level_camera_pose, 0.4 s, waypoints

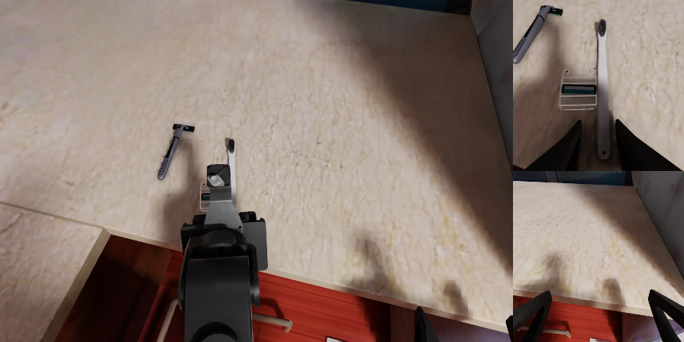R 238 404 62, 11 33 94, 99 -3 -10, 99. L -44 438 208, -4 67 74, 100 -1 7, 34. Camera 456, 0 83 56, 100 1 0
R559601266511533594599497490099 L489610302496567574600499507034

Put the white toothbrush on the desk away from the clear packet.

L490612301496567574600499506034
